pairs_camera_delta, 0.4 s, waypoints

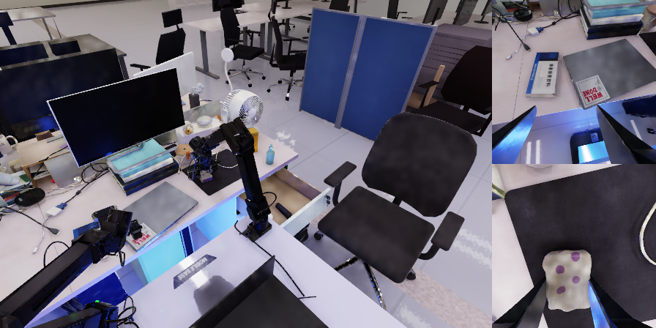R -205 57 1356, -13 58 80, 88 -31 37, 49. L -436 243 914, -41 14 90, 84 -32 43, 87. Camera 1124, 0 -79 -62

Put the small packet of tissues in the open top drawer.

R: position x=+11 y=-23 z=-22 rotation rx=-0.6 ry=+0.3 rz=-0.5 grip=-11 | L: position x=+0 y=+0 z=+0 rotation rx=-0.1 ry=+0.0 rz=+0.0 grip=+1
